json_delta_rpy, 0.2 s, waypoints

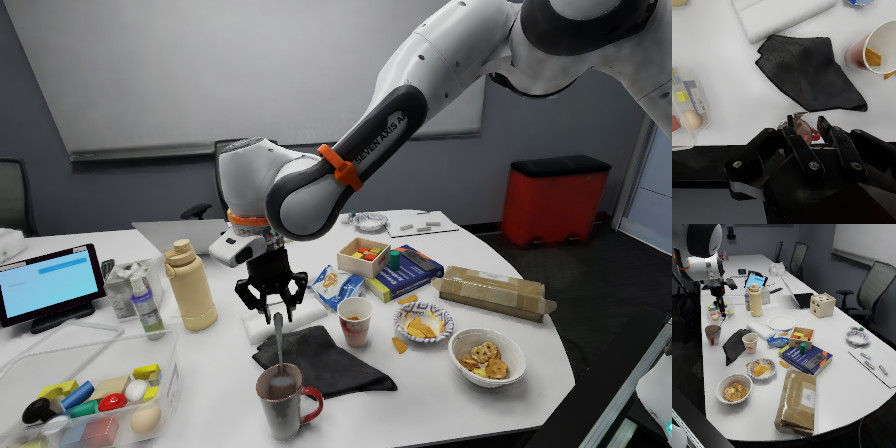R 526 421 197, 1 -3 -100, -51 -86 2, 39. Camera 18 590 630, 77 -48 -42, -56 -83 -7

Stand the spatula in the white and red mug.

{"arm": {"position": {"x": 8.6, "y": 1.3, "z": -12.2}, "rotation": {"roll": 0.1, "pitch": -2.1, "yaw": 0.4}}}
